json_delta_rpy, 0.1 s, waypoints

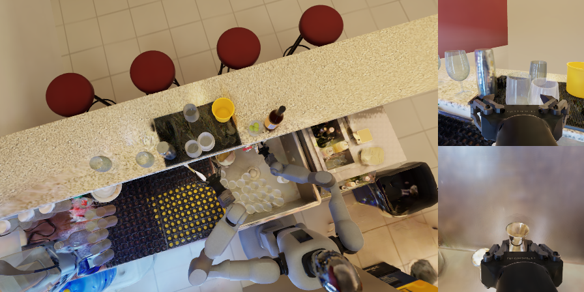R 705 -59 131, 86 12 -50, 13 -99 0, 31. L 586 386 736, 92 31 -23, 32 -95 -1, 99. Camera 449 338 1949, 17 -5 -98, -29 -96 0

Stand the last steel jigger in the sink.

{"right": {"position": {"x": 0.2, "y": 1.1, "z": -21.3}, "rotation": {"roll": -0.4, "pitch": 0.0, "yaw": 0.4}, "grip": 0.00}, "left": {"position": {"x": 9.5, "y": 5.2, "z": 6.1}, "rotation": {"roll": -0.5, "pitch": 0.1, "yaw": -1.8}}}
